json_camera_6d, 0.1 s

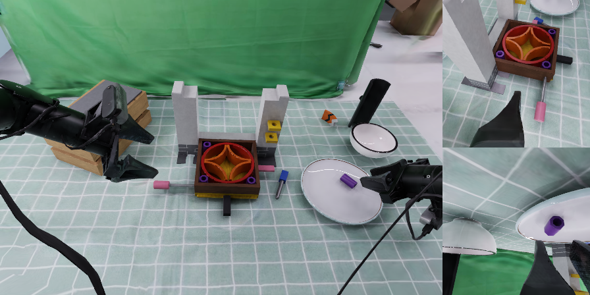R 330 68 578, -43 6 90, -80 43 -41, 32. L -140 13 509, 73 32 60, 24 71 -66, 83. Camera 517, 3 -68 -73
{"right": {"position": [0.330, 0.068, 0.578], "rotation": [0.417, 0.899, 0.134, -0.803, 0.433, -0.410], "gripper": 0.032}, "left": {"position": [-0.140, 0.013, 0.509], "rotation": [0.641, -0.625, -0.446, 0.237, 0.713, -0.660], "gripper": 0.083}}

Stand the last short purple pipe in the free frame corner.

{"right": {"position": [0.322, 0.072, 0.581], "rotation": [0.402, 0.905, 0.137, -0.797, 0.419, -0.435], "gripper": 0.032}, "left": {"position": [-0.140, 0.013, 0.509], "rotation": [0.641, -0.625, -0.445, 0.236, 0.713, -0.660], "gripper": 0.082}}
